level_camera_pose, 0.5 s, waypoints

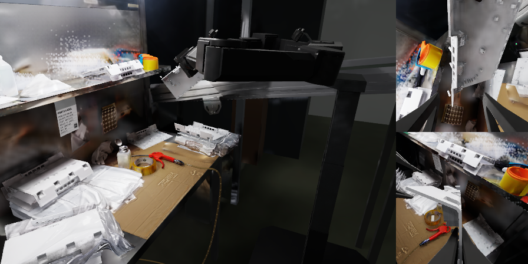R 12 159 1316, -90 32 -30, -36 -13 92, 4. L -61 178 1185, -31 33 89, 63 77 -7, 51. Camera 626, 0 38 93, 100 0 0
R503540579410532470464487592004 L485544546469533589563577493051

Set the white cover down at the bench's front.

R502541577411532468463488592000 L484543546468532589563578494052
